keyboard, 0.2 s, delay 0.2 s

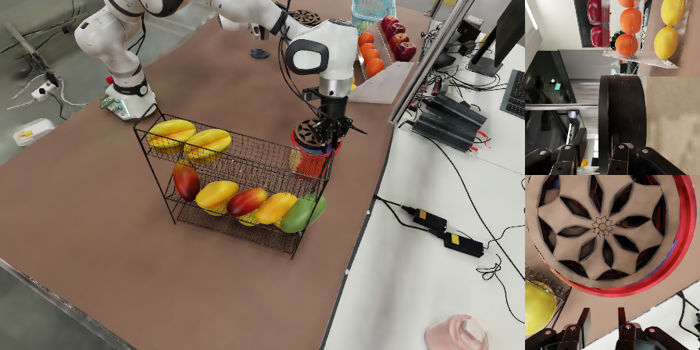R 256 667 591, 12 94 -31, 93 1 37, 32. L 183 663 1417, 97 1 26, -1 100 -1, 32. Camera 871, 5 81 58, 100 -6 0

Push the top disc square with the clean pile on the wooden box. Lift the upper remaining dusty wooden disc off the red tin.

R> a1 f1 w4 L> a6 s2 k2 j7 x3
